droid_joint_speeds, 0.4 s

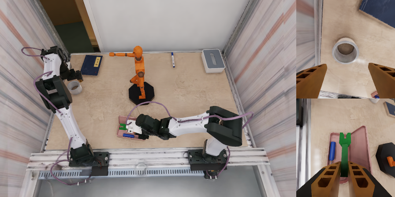R joints 72 92 43 0 7 -17, 142 62 71, 32 59 -75, 95 -16 27, 14. L joints 19 132 121 -77 0 1, 431 453 93, 3 1 -100, 31 -95 0, 93. Camera -171 4 939, 50 -1 -87, -2 -100 0

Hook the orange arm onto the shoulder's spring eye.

[0.00, 0.00, 0.00, 0.00, 0.00, 0.00, 1.00, 0.00, 0.07, 0.10, -0.01, -0.01, -0.01, 0.00]
